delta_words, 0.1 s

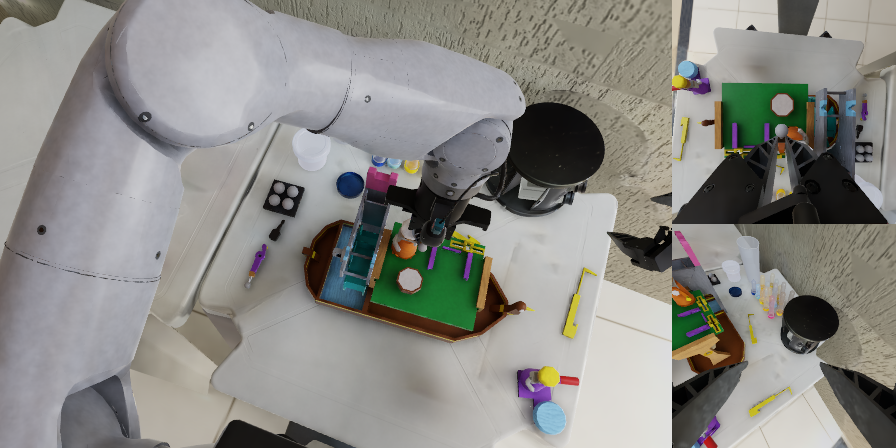R 430 608 268, -24 79 57, 81 -16 57, 82. L 134 659 256, -5 98 -18, -96 1 27, 8. Camera 897, 0 92 39, 100 0 0

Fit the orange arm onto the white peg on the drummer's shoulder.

R right 0 open 1 L left 2 down 1 near 3 tipaway 4 tipright 1 close 8
